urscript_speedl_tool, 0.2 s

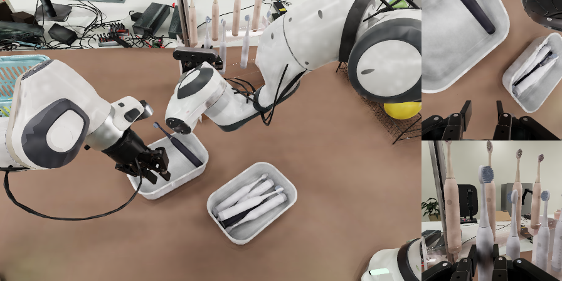R -12 545 774, 20 6 98, 98 -3 -20, 23. L -128 598 328, 45 89 -7, 89 -45 -6, 39. Camera 769, 0 80 59, 100 0 0

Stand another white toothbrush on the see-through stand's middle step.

speedl(in_tool([-0.013, -0.003, 0.000, -0.01, 0.03, -0.01]), a=5) # right
rq_move(255) # right
speedl(in_tool([-0.042, 0.132, 0.042, 0.12, 0.20, 0.41]), a=5) # left
rq_move(143) # left
